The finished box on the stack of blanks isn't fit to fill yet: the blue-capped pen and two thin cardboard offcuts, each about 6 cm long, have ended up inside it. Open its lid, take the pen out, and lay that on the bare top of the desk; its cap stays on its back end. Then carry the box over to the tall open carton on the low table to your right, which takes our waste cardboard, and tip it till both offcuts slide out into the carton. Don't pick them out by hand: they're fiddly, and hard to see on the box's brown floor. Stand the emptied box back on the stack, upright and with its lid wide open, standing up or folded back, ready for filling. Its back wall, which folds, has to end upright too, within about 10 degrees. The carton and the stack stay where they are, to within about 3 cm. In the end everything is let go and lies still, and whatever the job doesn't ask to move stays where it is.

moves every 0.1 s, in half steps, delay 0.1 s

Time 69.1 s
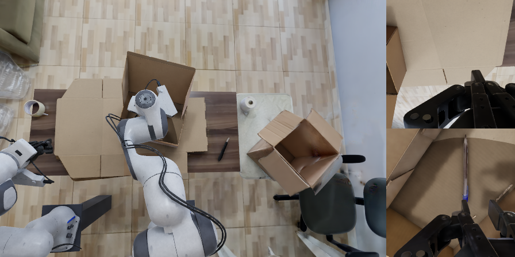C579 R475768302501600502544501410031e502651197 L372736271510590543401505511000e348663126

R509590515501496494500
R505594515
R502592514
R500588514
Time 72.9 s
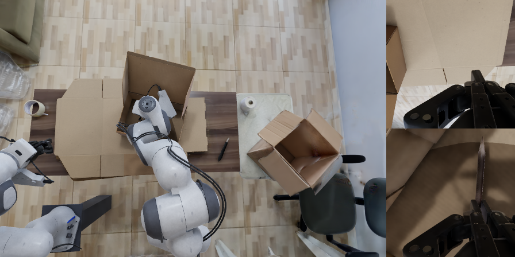C579 R475787307504600503544501410007e504656211 L372736271510590544401505511000e348663126

R512318464498500498493
R529358440496504501493
R542396422496508501493
R552426408496510501493
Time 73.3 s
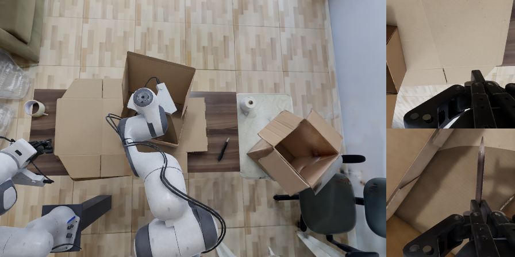C579 R476766305504600503542501409007e502651198 L372736271510590544401505511000e348663126

R543458420496506501493
R548472413498508500493
R553480404498510500493
R561480394498514500493
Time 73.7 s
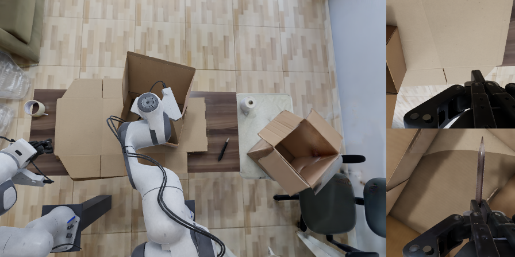C579 R482760297504600503537501407007e500649187 L372736271510590544401505511000e348663126

R552480408498510500493
R556480410498512500493
R562480409498516500493
R571482403498520502493
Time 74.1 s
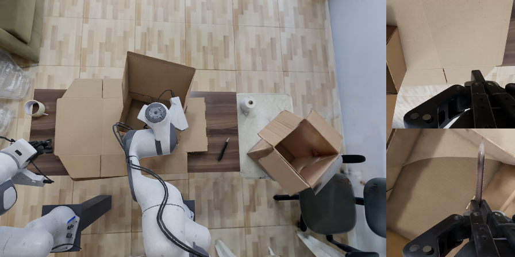C579 R490758287505600501529500404007e499648175 L372736271510590544401505511000e348663126

R558486419500516502493
R563488427500520502493
R570492434500524502493
R581494436498530502493
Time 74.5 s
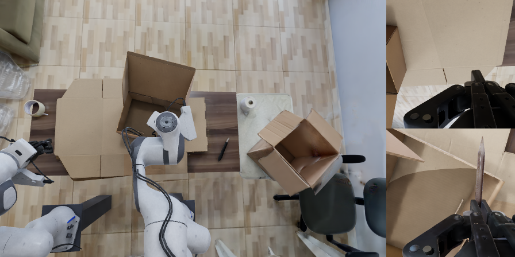C579 R500757279505600501519500402007e498649167 L372736271510590544401505511000e348663126

R591498448498536502493
R593502460498540502493
R582504470498536500493
R584508480498538500493
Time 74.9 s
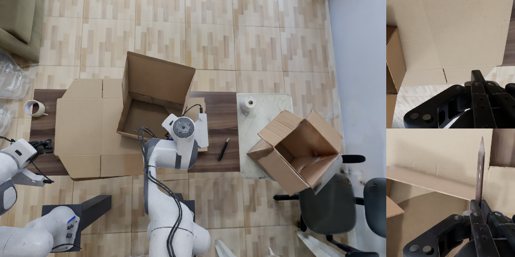C579 R514757276504600500500500400007e497649164 L372736271510590544401505511000e348663126

R587510487498538498493
R582512492498534498493
R584516506500534498493
R586518518500536498493
